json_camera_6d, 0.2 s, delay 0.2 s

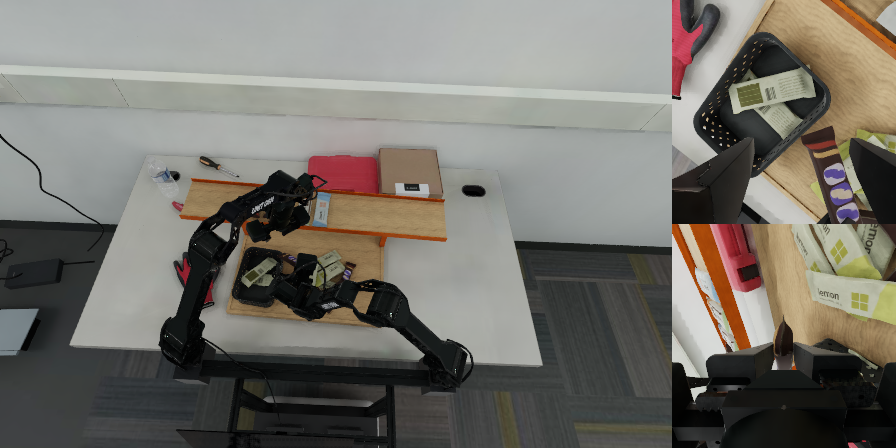R -107 140 1137, -10 -45 89, -23 88 42, 19. L -188 39 1112, -28 54 79, 81 -31 50, 55. Camera 1213, 3 -50 -86
{"right": {"position": [-0.107, 0.140, 1.137], "rotation": [0.968, 0.167, 0.188, -0.232, 0.878, 0.418], "gripper": 0.019}, "left": {"position": [-0.188, 0.039, 1.112], "rotation": [-0.518, -0.780, 0.351, 0.808, -0.311, 0.500], "gripper": 0.055}}

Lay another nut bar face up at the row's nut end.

{"right": {"position": [-0.147, 0.116, 1.116], "rotation": [0.985, 0.156, 0.079, -0.174, 0.831, 0.528], "gripper": 0.006}, "left": {"position": [-0.188, 0.050, 1.119], "rotation": [-0.542, -0.764, 0.350, 0.790, -0.319, 0.524], "gripper": 0.054}}
